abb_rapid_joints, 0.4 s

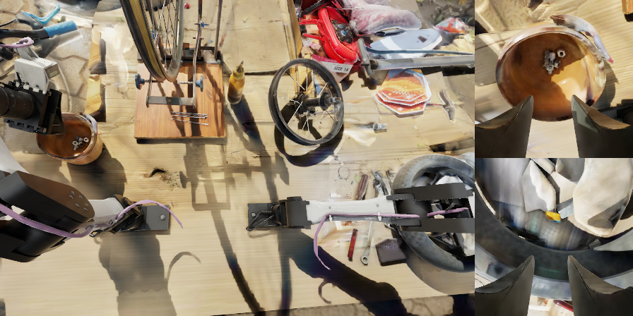R joints -90 138 141 -78 -5 -14, 7 -721 96, 8 -27 -96, -97 -26 -1, 35. L joints 38 85 81 -75 16 52, 224 383 154, 32 -9 -94, -26 -97 0, 40. Camera -6 0 712, 26 -13 -96, -3 -99 12
T_ROB_R: MoveAbsJ [-89.8,137.8,141.4,-77.6,-4.6,-14.1], vmax, fine, tool0;
T_ROB_R: g_MoveTo 35.4;
T_ROB_L: MoveAbsJ [38.2,84.6,81.0,-74.8,15.6,51.7], vmax, fine, tool0;
T_ROB_L: g_MoveTo 40.1;

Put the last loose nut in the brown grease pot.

T_ROB_R: g_MoveTo 34.2;
T_ROB_L: MoveAbsJ [38.2,85.0,81.0,-74.8,15.5,52.3], vmax, fine, tool0;
T_ROB_L: g_MoveTo 40.2;
